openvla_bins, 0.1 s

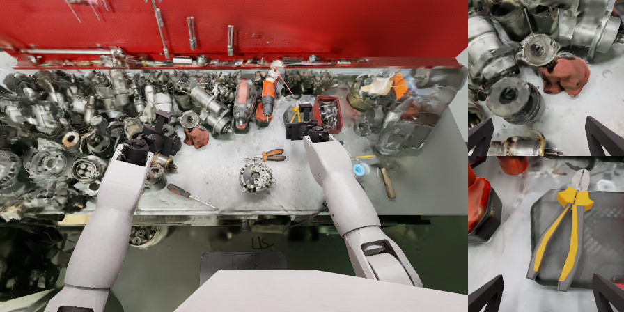R 264 -122 970, -8 -32 94, 99 -8 6, 79. L -235 -73 829, 17 -32 93, 92 39 -4, 81. Base. Head 0 66. Camera 934, 0 -40 -92

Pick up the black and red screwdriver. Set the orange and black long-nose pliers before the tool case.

125 131 123 128 119 111 225 129 134 130 122 133 143 221 128 128 128 128 128
